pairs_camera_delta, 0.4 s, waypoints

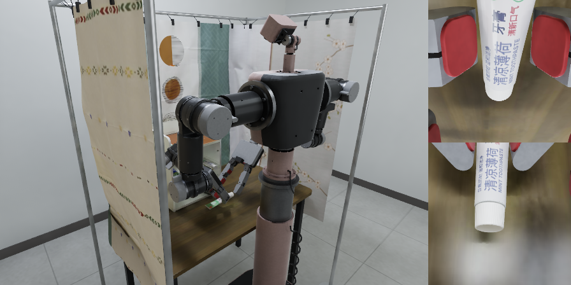R 71 232 1391, -51 85 -14, -64 -27 72, 106. L 43 292 1381, 42 67 61, -64 -25 72, 24. Camera 805, 0 -94 -34

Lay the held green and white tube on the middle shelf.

R: position x=-2 y=+14 z=+1 rotation rx=+0.0 ry=+0.4 rz=+0.1 grip=+1 | L: position x=-3 y=-3 z=+2 rotation rx=+0.2 ry=+0.0 rz=+0.1 grip=-1
